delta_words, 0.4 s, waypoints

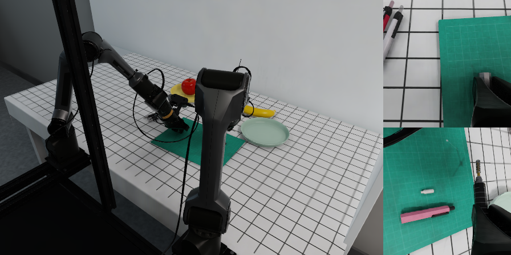R 126 570 844, -4 81 58, 66 -41 63, 13. L -41 648 934, 34 83 44, 79 0 -62, 13. Camera 668, 1 56 83, 100 -1 0

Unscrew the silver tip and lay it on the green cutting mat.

R tipaway 0 close 13 L near 1 tipaway 0 open 11
